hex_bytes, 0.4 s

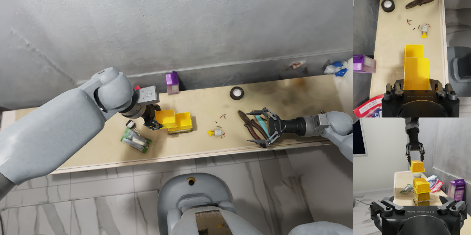R 244 716 151, -99 17 3, 4 5 100, 101. L -77 696 181, 31 95 3, 13 -1 -99, 60. Camera 906, -3 97 26, 100 3 0

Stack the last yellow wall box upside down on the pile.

7FF7FC7FE8008008000007A47EB84881C7907F9CF6
